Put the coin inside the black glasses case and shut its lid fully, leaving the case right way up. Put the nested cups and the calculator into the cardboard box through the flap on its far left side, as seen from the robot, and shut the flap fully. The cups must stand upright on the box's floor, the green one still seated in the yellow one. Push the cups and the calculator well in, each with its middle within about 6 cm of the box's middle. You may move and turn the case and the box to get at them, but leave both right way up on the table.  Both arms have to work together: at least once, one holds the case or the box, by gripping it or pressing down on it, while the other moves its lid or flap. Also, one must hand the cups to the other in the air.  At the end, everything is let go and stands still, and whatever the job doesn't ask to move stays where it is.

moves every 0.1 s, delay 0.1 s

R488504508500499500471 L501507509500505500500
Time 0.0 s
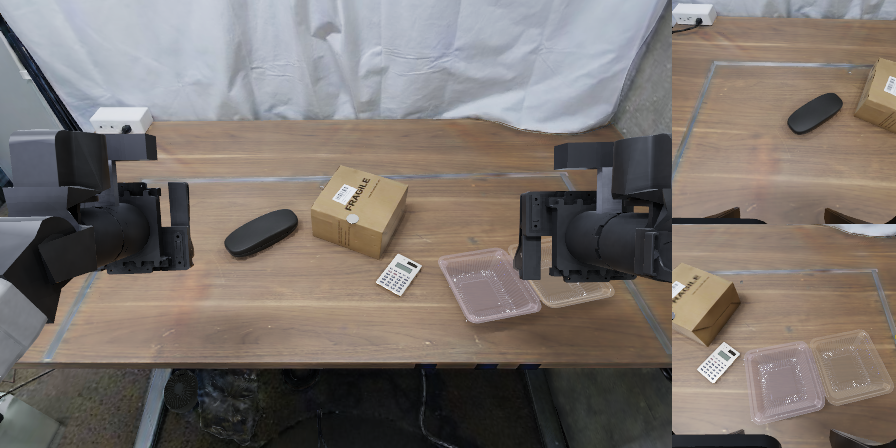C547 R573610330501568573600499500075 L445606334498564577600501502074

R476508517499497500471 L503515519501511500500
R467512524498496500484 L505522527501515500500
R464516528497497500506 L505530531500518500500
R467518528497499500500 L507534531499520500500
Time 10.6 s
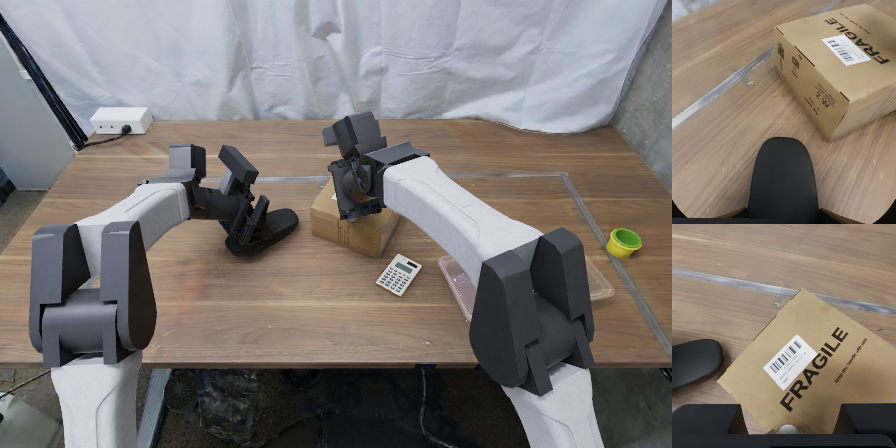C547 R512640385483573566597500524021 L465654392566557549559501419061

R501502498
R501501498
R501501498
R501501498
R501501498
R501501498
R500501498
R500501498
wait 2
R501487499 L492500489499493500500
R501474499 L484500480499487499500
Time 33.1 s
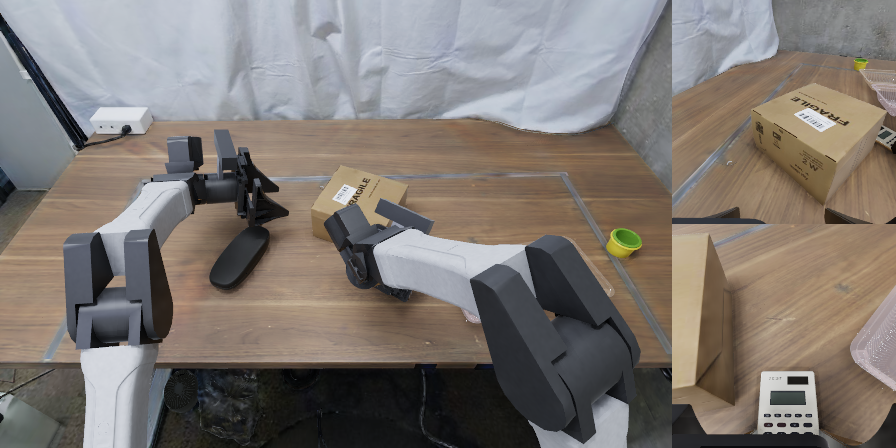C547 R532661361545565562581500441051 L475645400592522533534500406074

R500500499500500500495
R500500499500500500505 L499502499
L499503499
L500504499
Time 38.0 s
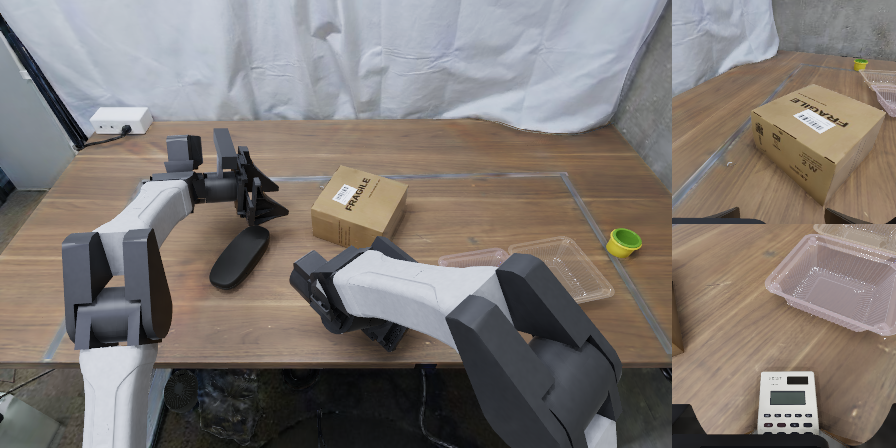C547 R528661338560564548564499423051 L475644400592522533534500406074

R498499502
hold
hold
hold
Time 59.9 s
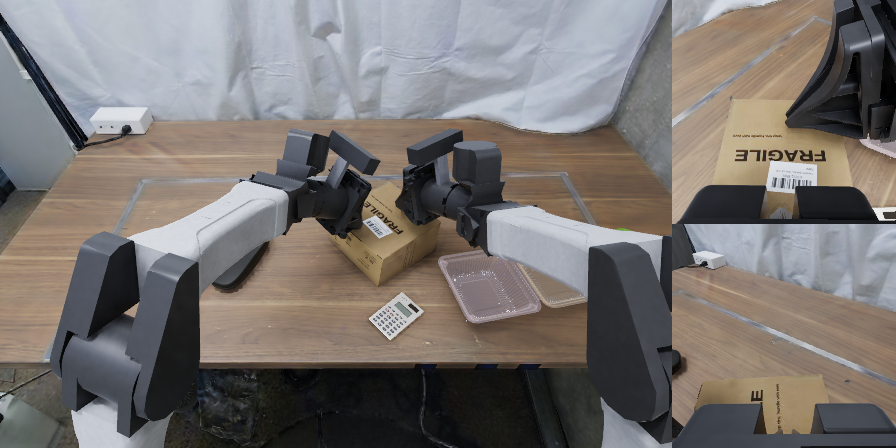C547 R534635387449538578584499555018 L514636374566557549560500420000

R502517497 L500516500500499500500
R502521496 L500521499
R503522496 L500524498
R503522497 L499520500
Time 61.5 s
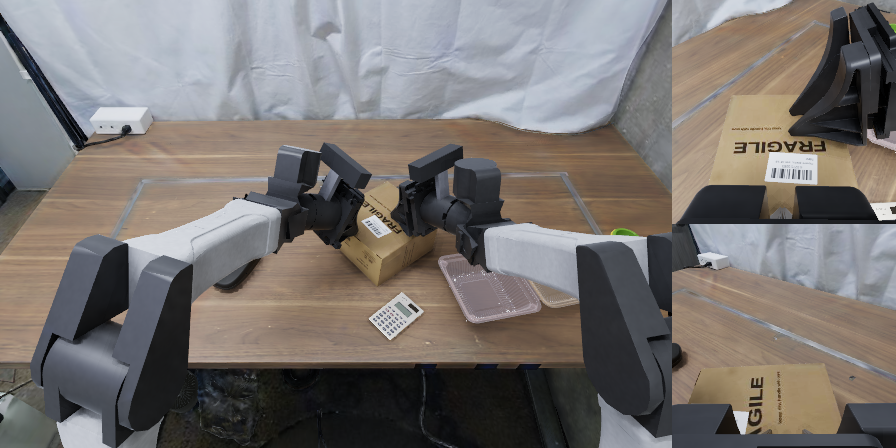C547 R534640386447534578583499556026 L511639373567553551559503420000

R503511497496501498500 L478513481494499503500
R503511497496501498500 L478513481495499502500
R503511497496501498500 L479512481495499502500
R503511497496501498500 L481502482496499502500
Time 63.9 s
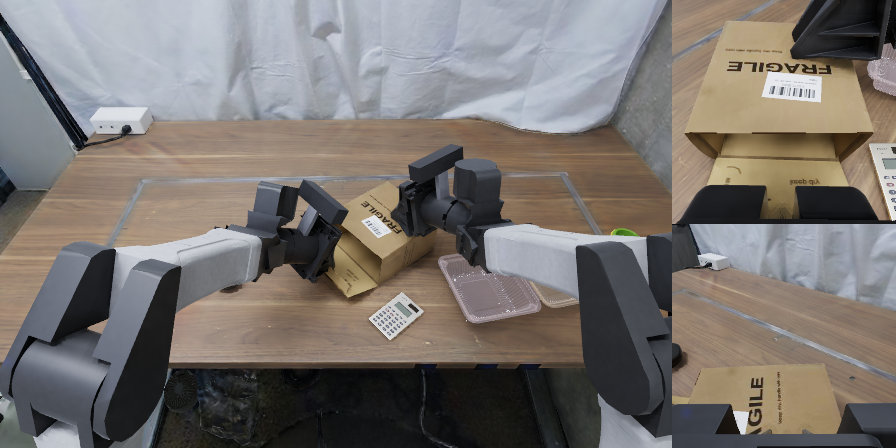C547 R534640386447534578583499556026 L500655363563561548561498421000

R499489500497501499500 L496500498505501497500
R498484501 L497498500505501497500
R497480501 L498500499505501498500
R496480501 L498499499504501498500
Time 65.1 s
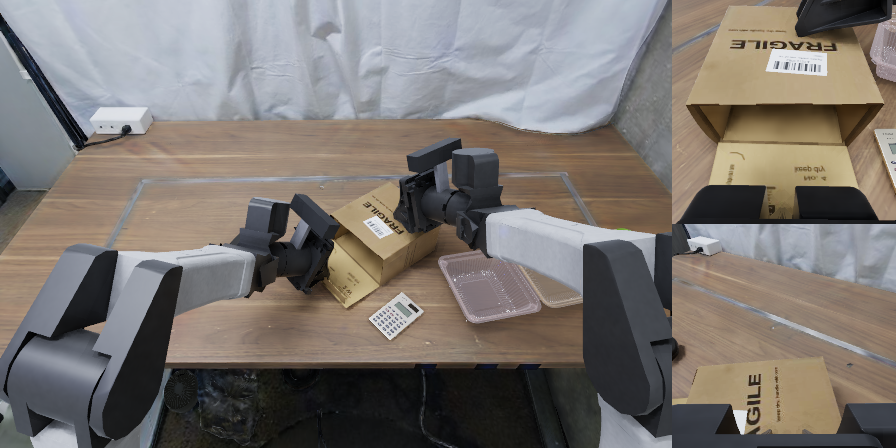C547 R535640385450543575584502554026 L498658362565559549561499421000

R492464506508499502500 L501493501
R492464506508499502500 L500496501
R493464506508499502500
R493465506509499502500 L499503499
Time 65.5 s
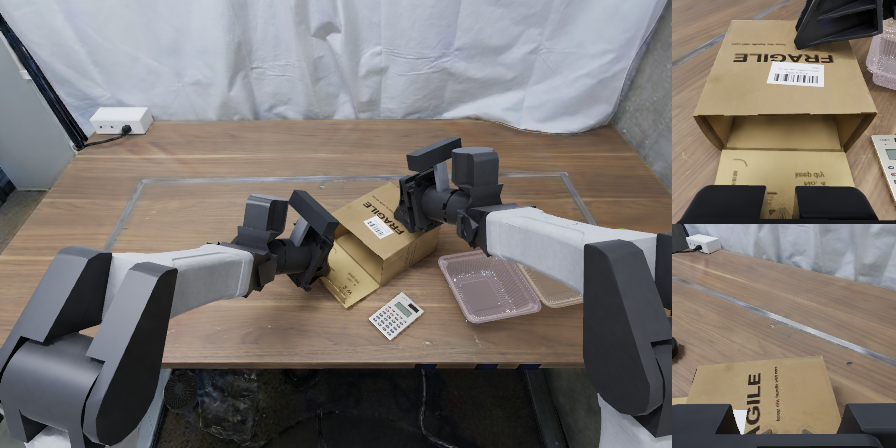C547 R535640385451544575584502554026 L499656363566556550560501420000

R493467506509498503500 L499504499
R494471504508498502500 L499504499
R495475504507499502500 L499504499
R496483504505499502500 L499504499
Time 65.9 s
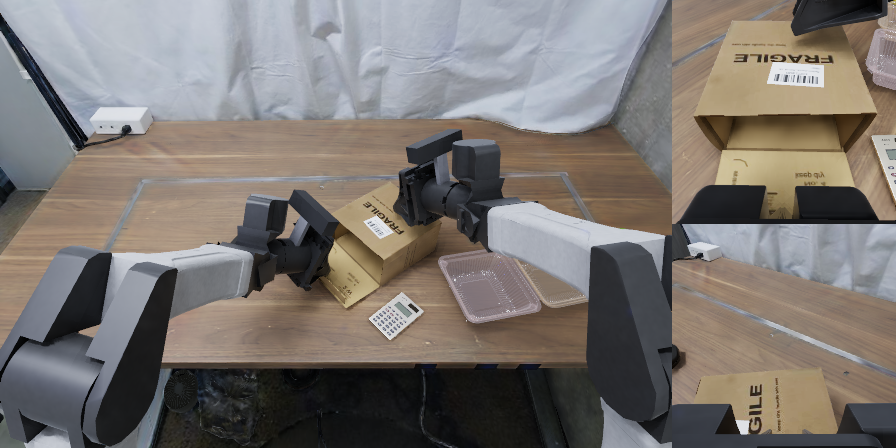C547 R534634386451541577584500554026 L499656363566556550560501420000

R497492502503499501500 L500504499
L500503499
R500505499 L500503499
R500505499 L500503499
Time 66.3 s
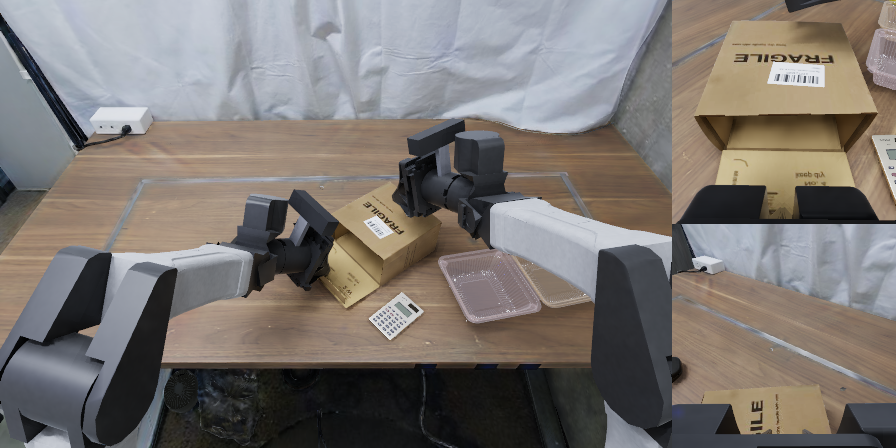C547 R534630388450537579584498554026 L498656363566556550560501420000

R500505499 L500503499
R501505499 L500503499
R501505499 L500503499
R501505499 L500503499
R501505499 L500503499
R501505499 L500503499
R501505499 L500503499
R501505499 L500503499
R501505499 L500502499
R501505499 L500502499
R501505499 L500502499
R516506498497503500500 L500499500499500500540
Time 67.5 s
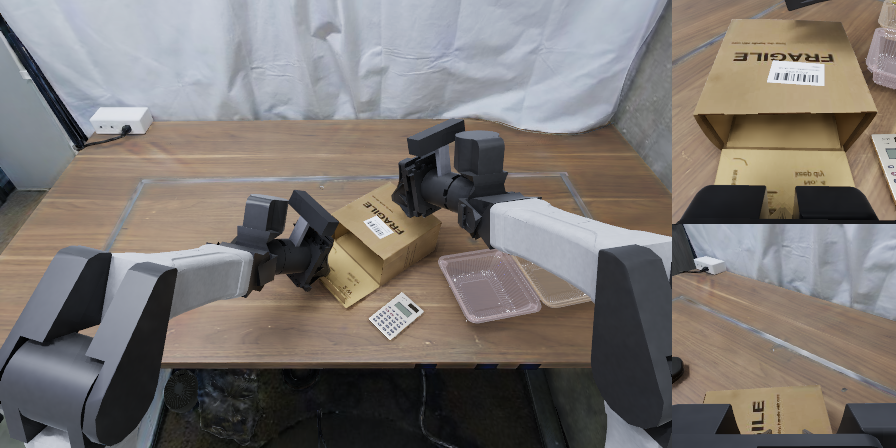C547 R533630387450537578584498555026 L498656363565557550560501420000

R530508496495507500500 L500496500499500500540
R542508494494510500500 L500493500499500500540
R540504494495509500500 L501491501500500500536
R541498493496510499500 L501486503501500500520
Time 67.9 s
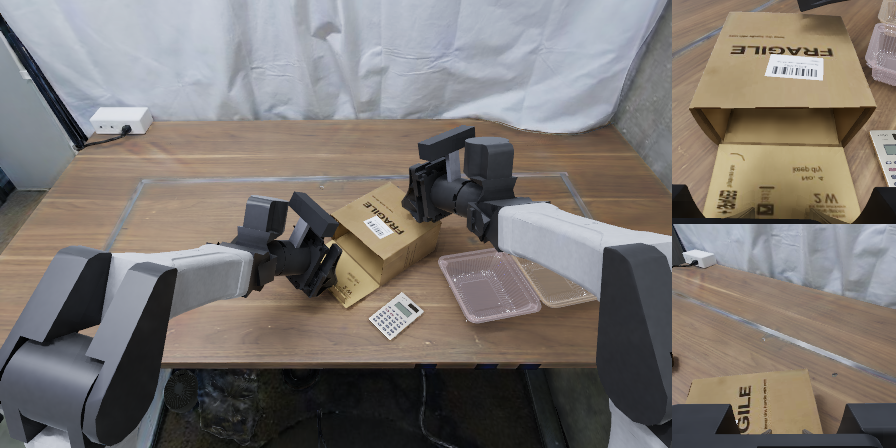C547 R541634387453540579586501550026 L498657361565559548560499420052

R540493492496510499500 L501482505503500499510
R544493491496511499500 L502477506504500499500
R536494492496509499500 L502477507504500499500
R539498492495510499500 L504473505505500498500
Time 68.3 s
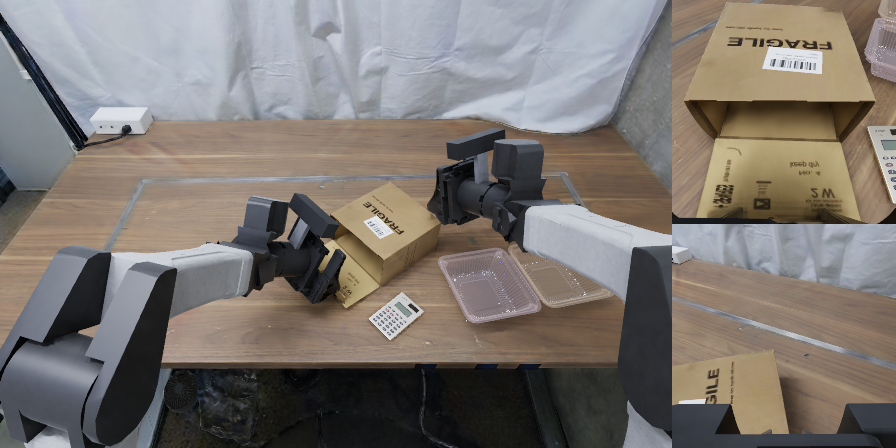C547 R552634385461543581590503543026 L498657360565560547560497420068

R540501490494510499500 L506468504506500498500
R544502489493511499500 L508465502506500498500
R537499490495510499500 L506466503506500498500
R538498490495510499500 L508468498507499497500
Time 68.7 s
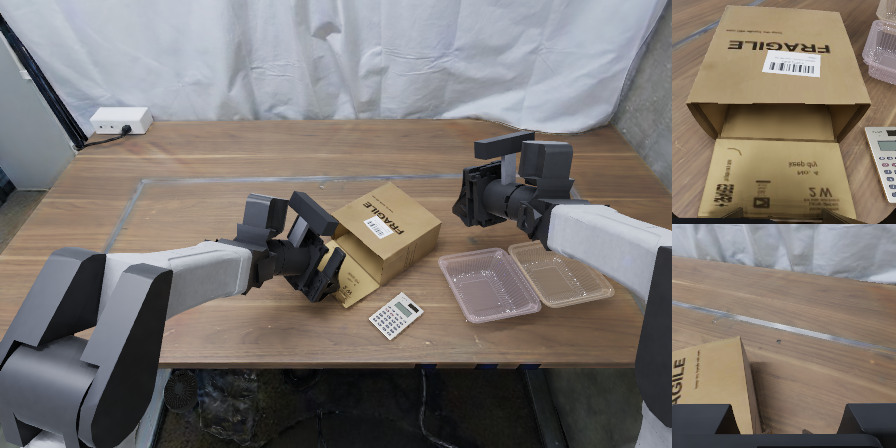C547 R565636383469547582594504534026 L498655360565560547560497420068

R538498490495510498500 L511471493506499496500
R544499489494511498500 L514472488506499496500
R537497490496509498500 L512474492507499496500
R539495491496510498500 L512474494508499495500
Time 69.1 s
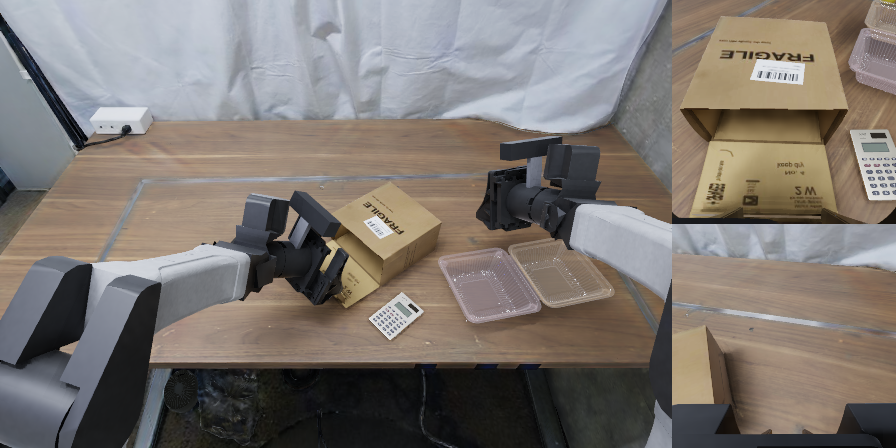C547 R576638381476552582597506525026 L499653356565559547560497420068

R540494492496510498500 L512474495508498495500
R545493492496511498500 L513473492509498495500
R537490495497509498500 L513473495509498495500
R540489497497509497500 L513473495509498495500
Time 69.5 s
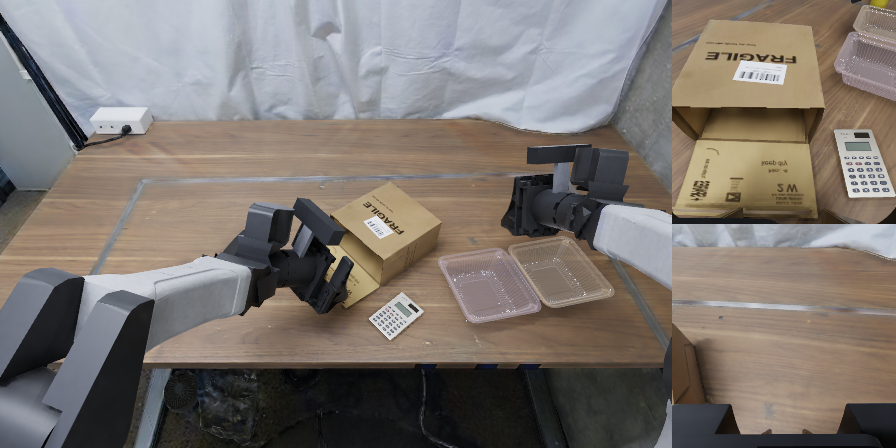C547 R588640378484557581599507515026 L502652352566557548560497420068

R540491497497509497500 L512473495509498494500
R545496495495510497500 L513475492509497494500
R537500495495509497500 L512476495508498494500
R540505494494509498500 L513476495509498494500
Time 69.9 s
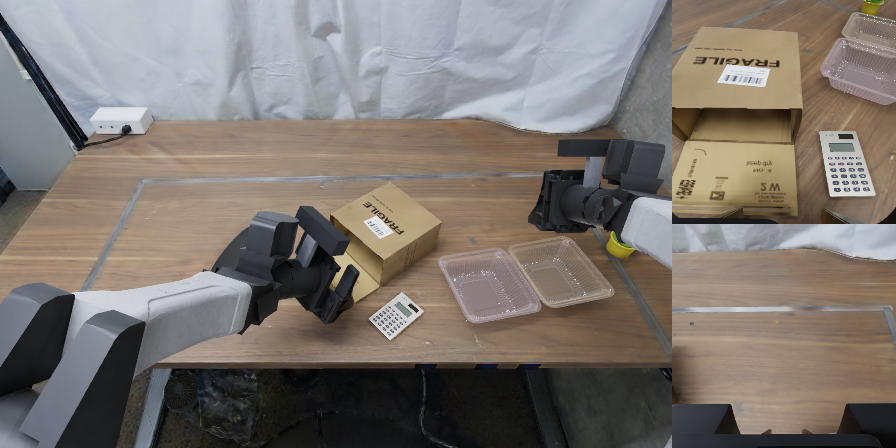C547 R599637377492558581600506505026 L504650347567555550561497421068

R540510493493509498500 L513477495509498494500
R545512493491510498500 L513478491509497494500
R538511493492509498500 L512478495508498494500
R539509493492509498500 L512478496509498494500
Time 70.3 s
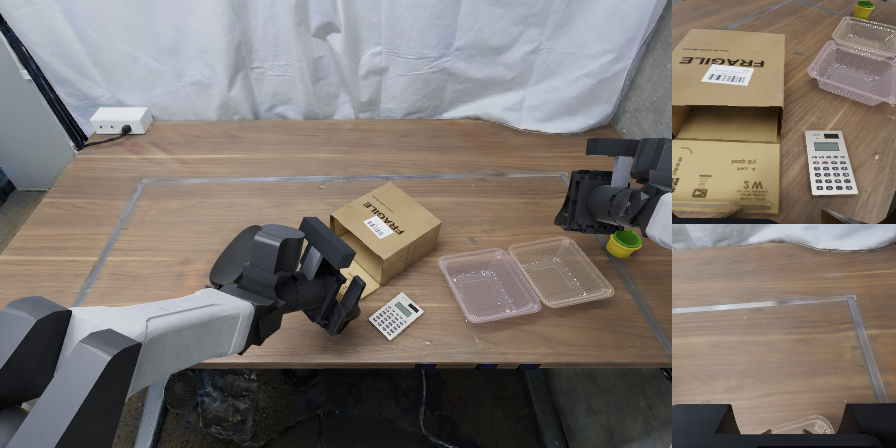C547 R611638375500561579600506495026 L506651343568553551561497421068

R540509492492509498500 L512479496509497493500
R546509493492510498500 L514481491509497493500
R538509493493508498500 L513481494509498494500
R539510490492509499500 L513480496509498493500
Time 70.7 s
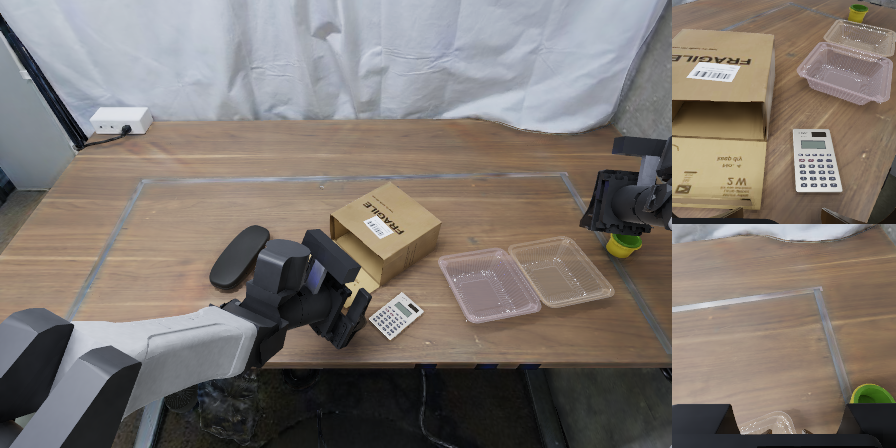C547 R623638373508565576599504486026 L509652338569550552562498421068

R539511490492509499500 L512480497509497493500
R543510491492510499500 L512481494509497493500
R537510492493508499500 L512481495509498493500
R533510490492508499500 L511480497509498493500
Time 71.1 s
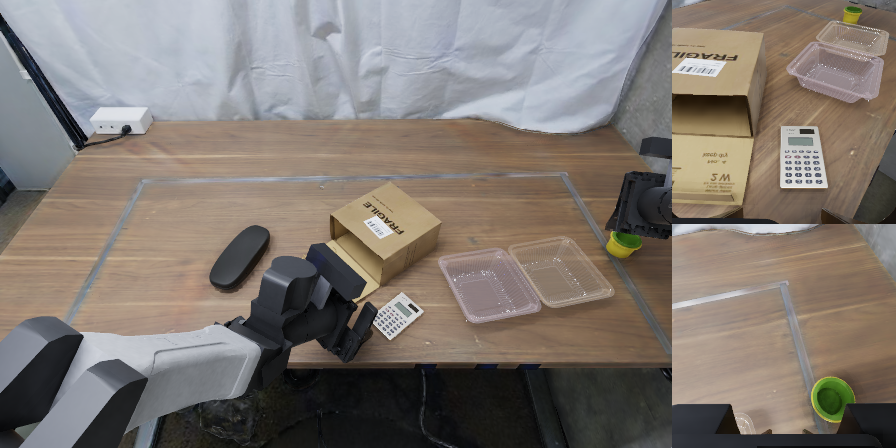C547 R634640372514568572597504477026 L511653334569548554562498422068

R527510491493507499500 L510479500509498493500
R524509493493506499500 L510478500508498493500
R522508493494505499500 L510478500508498493500
R521508494494505499500 L509478501507498494500
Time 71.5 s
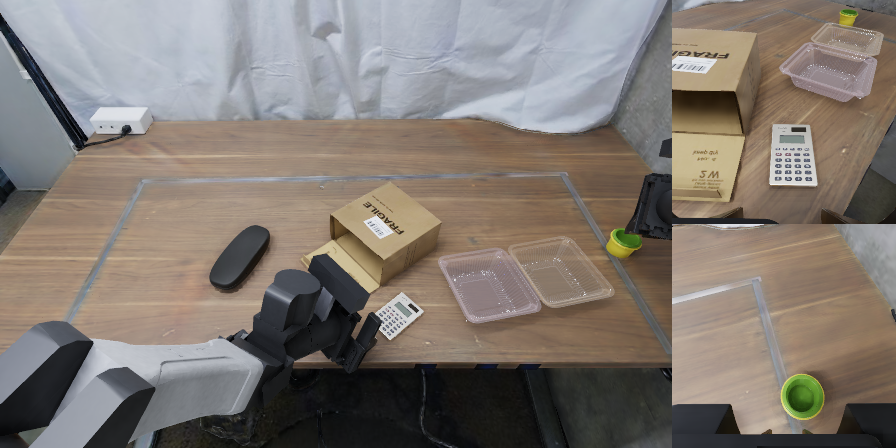C547 R642641370519570569596502471026 L512654332570546555563499422068

R518508493495504499500 L509479501507499494500
R516508494495504499500 L508479502507499494500
R514508494495503500500 L507480501507499494500
R515507496496503499500 L507481500506499495500
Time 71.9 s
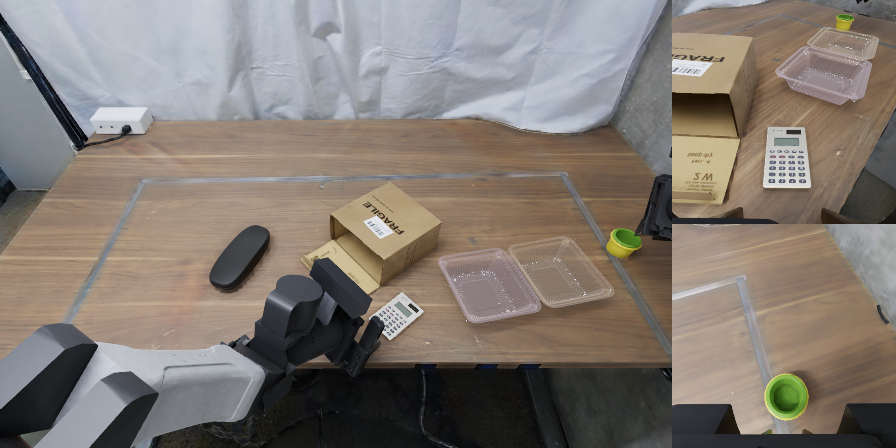C547 R646641369522572566595502468026 L514654331570544556563499422068

R515506495496503499500 L508481500506499495500
R512506495496503499500 L507480502506499495500
R509506496496502499500 L506480503506499495500
R507506497497502500500 L505480503505499495500
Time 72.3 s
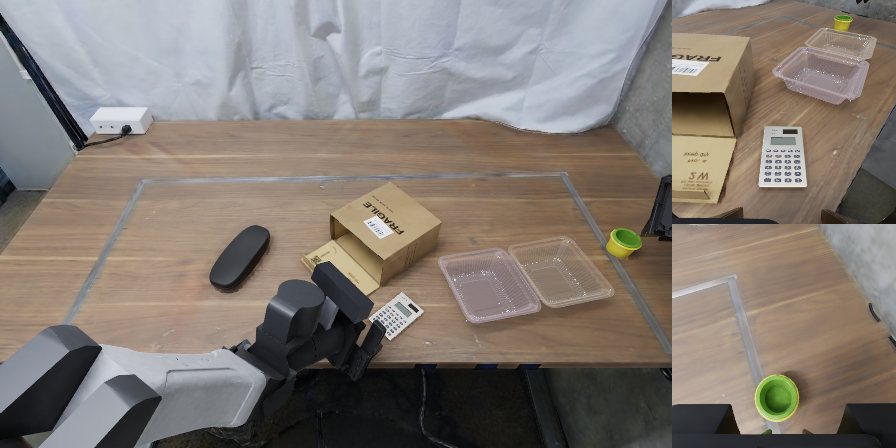C547 R648641368523572565594501466026 L514654330571543556563499422068

R506506497497501500500 L505481503505499495500
R506506497497501500500 L505481503505499495500
R506506497497501499500 L505483503505499496500
R505506497 L504488502503500497500
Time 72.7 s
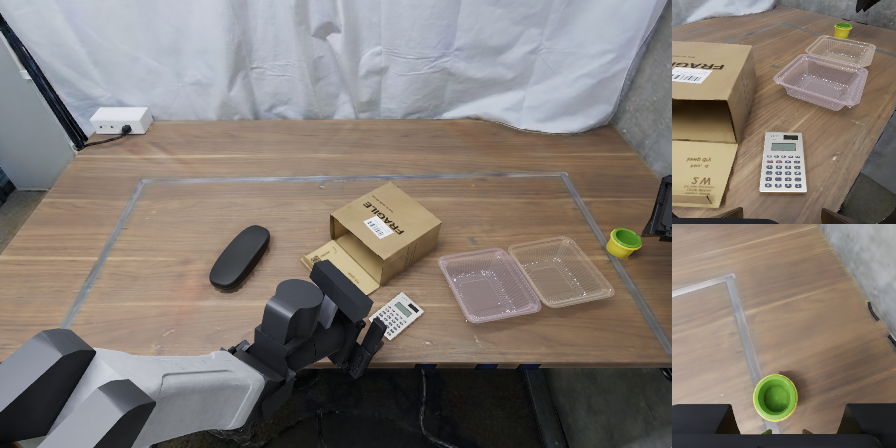C547 R649642368523573564594501465026 L515652331571540558563499422068

R504504497 L502495501
R502502499
hold
hold
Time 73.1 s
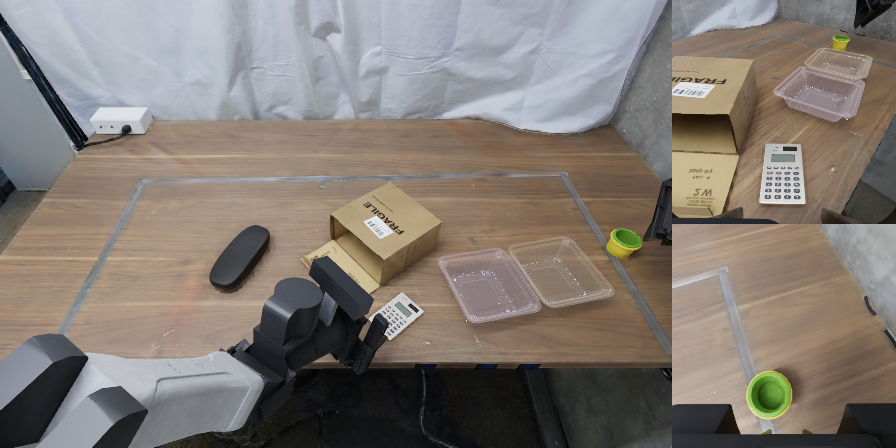C547 R650643367524574562593500464026 L516649331572537559563500423068

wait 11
R502504509 L505507505
R504510517 L511513510
R506517522 L516518515
R505523519 L519516515
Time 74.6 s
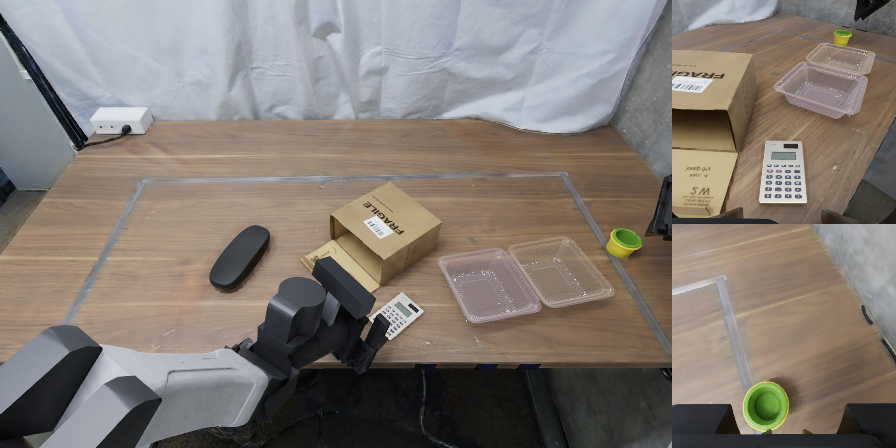C547 R652643371525573564593499464026 L517653332571539558563499423068

R500521511498500502500 L517506512503500498500
R497518507498500502500 L516500512505500497500
R495514505 L514498512505500496500
R496511506 L512499511504500497500
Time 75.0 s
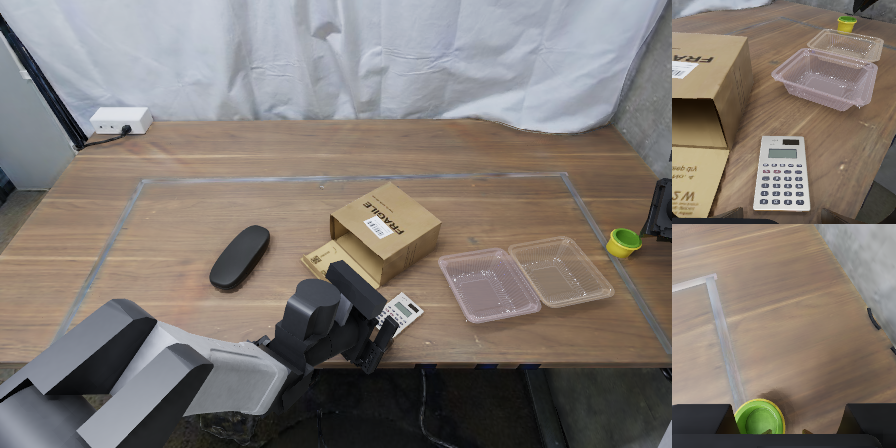C547 R655649374525573563593499464026 L520658335571541557563499422068

R496512506 L510501508503500497500
R496513505 L510500506503500497500
R497512505 L510499506503500497500
R497512505 L509500505503501498500
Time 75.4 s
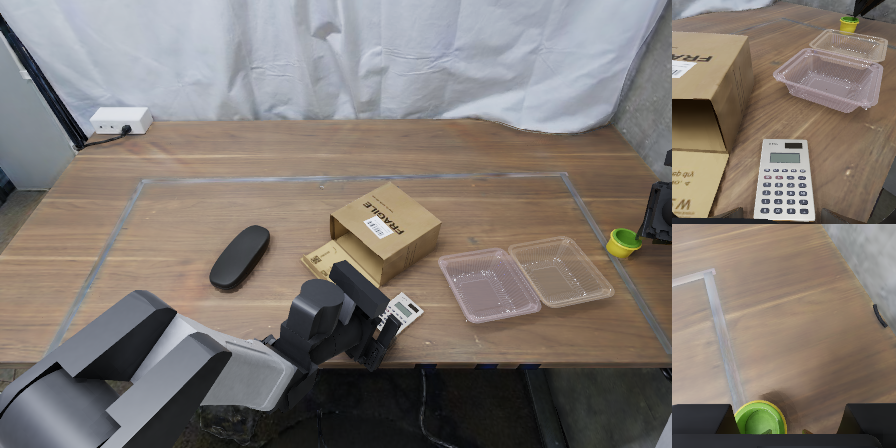C547 R654651375524574563594499465026 L521660336571541558563499423068

R497513505 L509500506503501498500
R497514505 L508500506503500498500
R496514503 L508499505503500498500
R495514502 L506499503502500498500
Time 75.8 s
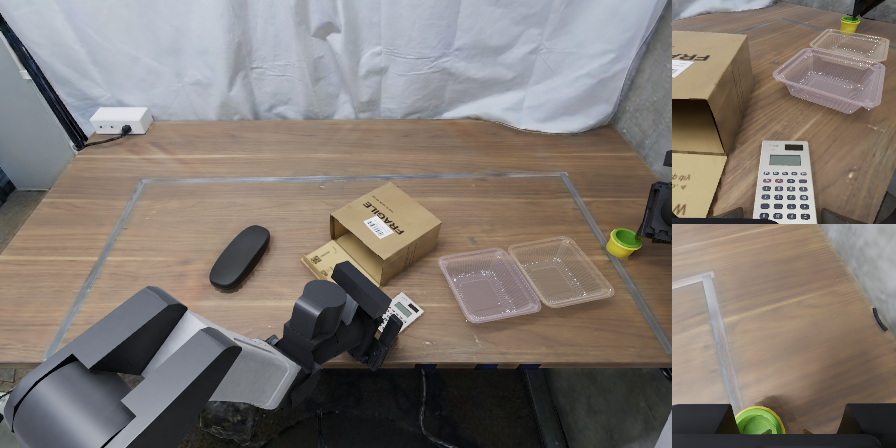C547 R655652376525573564594499465026 L522661337571540558563499423068

R495511501 L506499502
R495510501 L506499502
R494510501 L506499502
R494510501 L505499501
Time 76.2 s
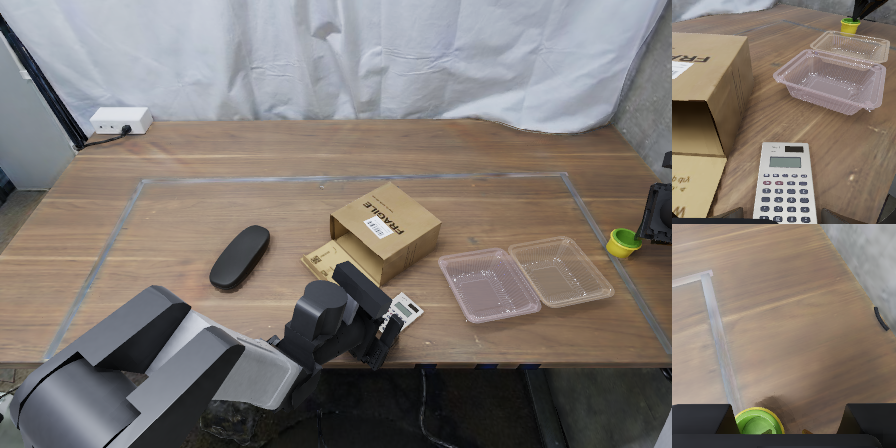C547 R655653376525573564594499465026 L523661337571539558564500423068

R494510500 L503499501
R495509499
R498507499
R501503499
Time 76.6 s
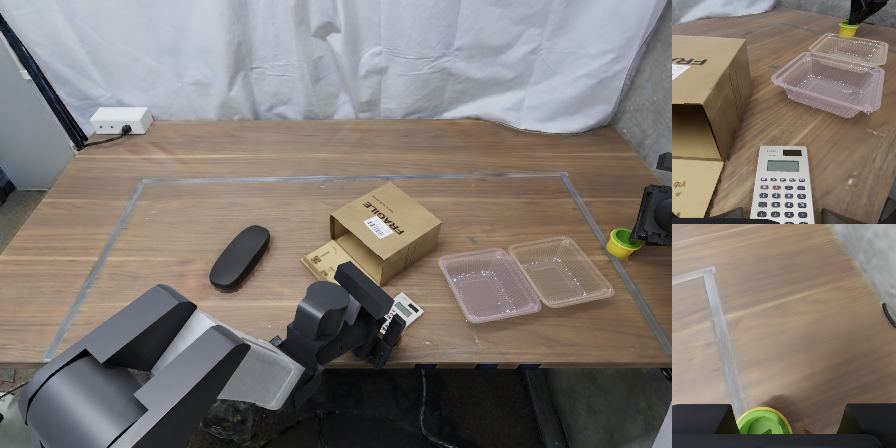C547 R654655377524574563594499465026 L524661338572538558563499423068

hold
R502498499
R502498499
R501498500
R501498500
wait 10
R500498500500500500495 L500499500501500500495
R500498500500500500495 L500499500501500500495
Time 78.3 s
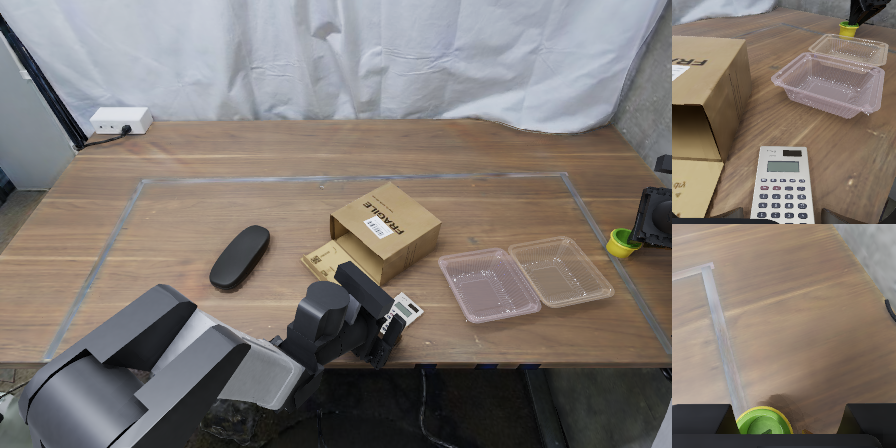C547 R654656377524574563593500465025 L524661338572538559563499423066

R500498500500500500490 L500499500501500500490
R500499500500500500491 L500501499500500500490
R500499500500500500492 L499501499500500500490
R500499500500500500495 L499501499500501501490
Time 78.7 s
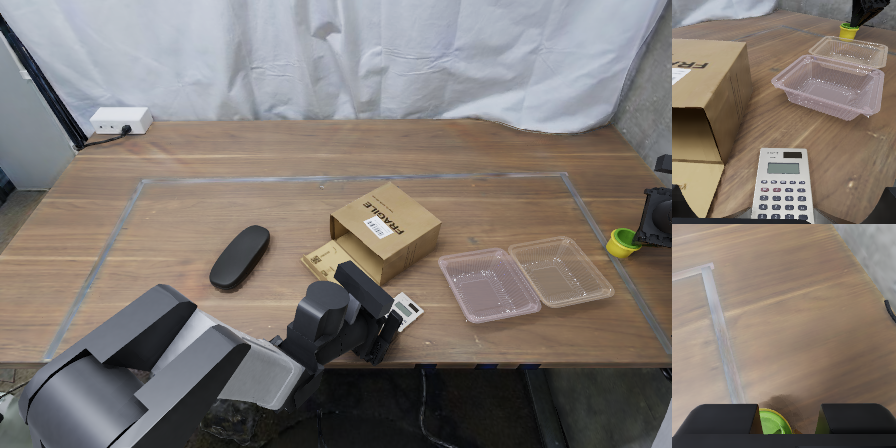C547 R654656377524574563593499464010 L524660338572537559563500423053

R500499500500500500495 L499501499500501501495
R500499500500500500495 L499501499500500501495
R500499500500500500505 L499502499500500500495
L499502499500500500505
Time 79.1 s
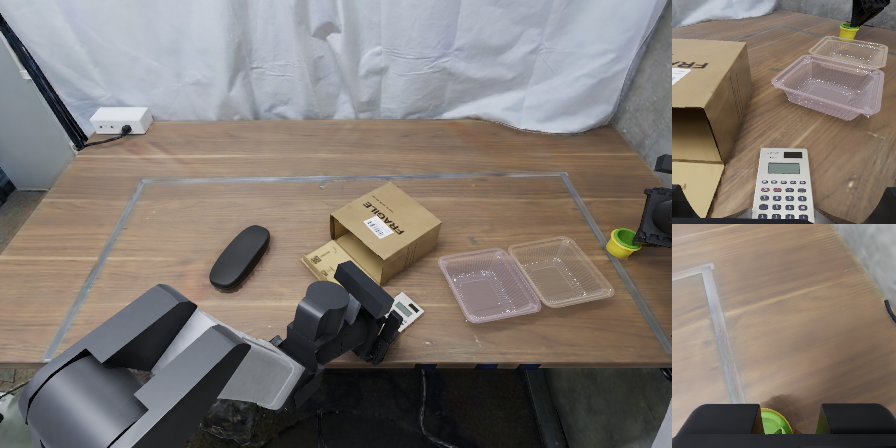C547 R654656377524574563593499464009 L524660338572537559563500423051

hold
hold
hold
L499502499
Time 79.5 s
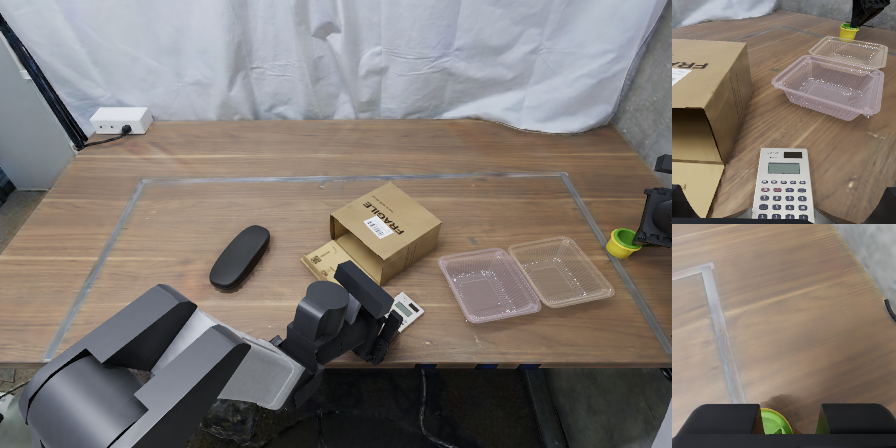C547 R654656377524574563593500464009 L524660338572537559563500423051

L499502499
L499502499
hold
hold
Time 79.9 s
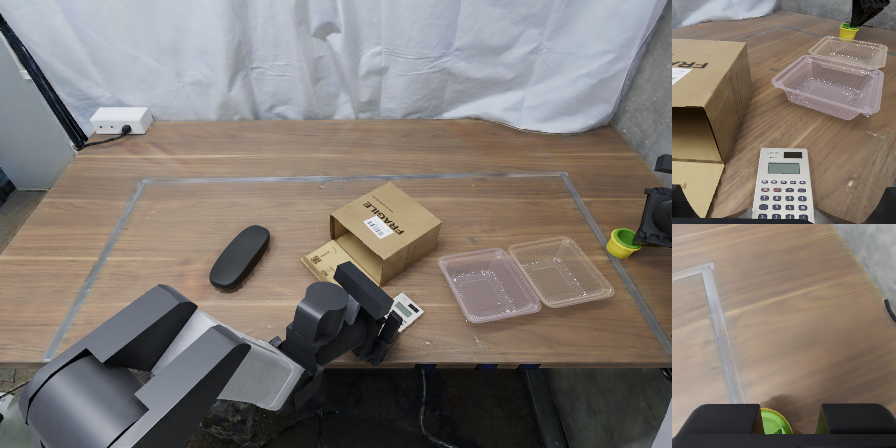C547 R654656377524574563593500464009 L524661338572537559563500423051

hold
R500489500 L499492500
R500479500 L499483500
R488469493500496500500 L489474493
